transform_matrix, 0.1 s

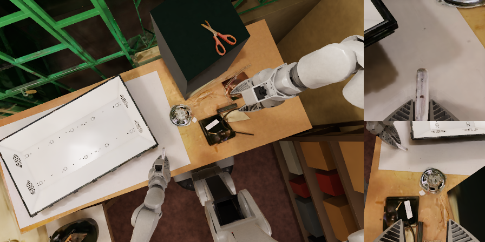R 453 -96 466, 4 32 -95, 99 12 8, 51. L 316 239 22, 44 -16 -88, -34 -94 0, 16. Camera 381 120 1167, 8 -3 -100, -28 -96 0
right matrix: -0.139 0.990 0.040 0.453 0.941 0.119 0.316 -0.096 0.308 0.081 -0.948 0.466; gripper: 0.051
left matrix: 0.830 -0.344 0.439 0.316 -0.306 -0.939 -0.158 0.239 0.467 -0.004 -0.884 0.022; gripper: 0.016

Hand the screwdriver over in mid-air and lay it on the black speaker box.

right matrix: -0.137 0.990 0.040 0.453 0.941 0.118 0.316 -0.096 0.308 0.081 -0.948 0.466; gripper: 0.050
left matrix: 0.830 -0.345 0.437 0.314 -0.306 -0.939 -0.161 0.240 0.466 0.000 -0.885 0.037; gripper: 0.000
